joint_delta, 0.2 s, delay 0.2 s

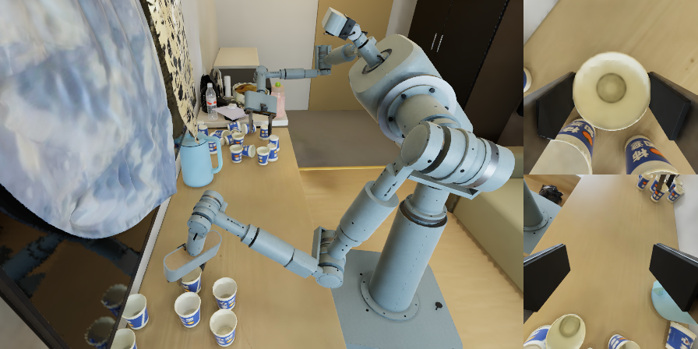R joints -1 28 44 -92 116 80 -102, 443 -321 238, -9 73 -67, 88 38 29, 84. L joints -152 -96 93 -104 -8 101 33, 559 350 79, 30 -24 -93, -64 -77 -1, 69. Camera 265 859 813, 12 -82 -57, -99 -14 0

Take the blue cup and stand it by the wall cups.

R489501514496496502388499 L502510508509491493490515
